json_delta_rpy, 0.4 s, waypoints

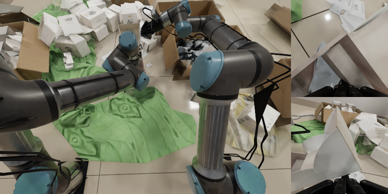R 784 19 223, 2 84 -55, 98 10 17, 0. L 643 39 115, 40 -6 -91, 76 -53 37, 0. Camera 69 1 751, 46 -2 -89, -3 -100 1

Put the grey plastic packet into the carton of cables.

{"right": {"position": {"x": 0.6, "y": 0.0, "z": -0.3}, "rotation": {"roll": 0.0, "pitch": -0.1, "yaw": 0.0}}, "left": {"position": {"x": -7.9, "y": 4.2, "z": 10.0}, "rotation": {"roll": 3.3, "pitch": 7.1, "yaw": -0.6}, "grip": 0.46}}
